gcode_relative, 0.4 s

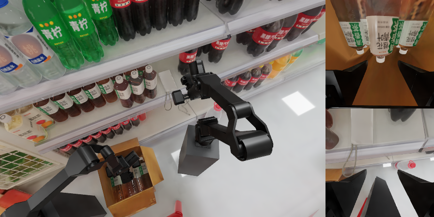R 210 -391 431, 41 -6 -91, -14 -99 0, 74. L 136 39 71, 29 -2 -96, 8 100 0, 72. Camera -142 -92 1083, 46 -21 -86, -42 -91 -1

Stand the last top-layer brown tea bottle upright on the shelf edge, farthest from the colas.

T2 G91 G1 X16.6 Y-8.2 Z-45.3 A-0.3 B-1.1 C0.6 S72.0
